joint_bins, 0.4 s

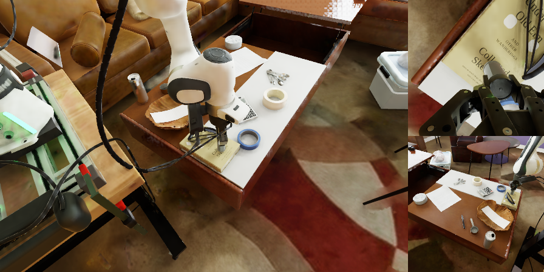R joints -26 65 -1 -111 12 177 -4, 450 -256 90, 0 0 -100, 59 81 0, 32. Camera 149 -591 699, 35 51 -79, 76 -65 -9

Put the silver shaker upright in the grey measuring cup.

134 103 127 104 131 127 131 0
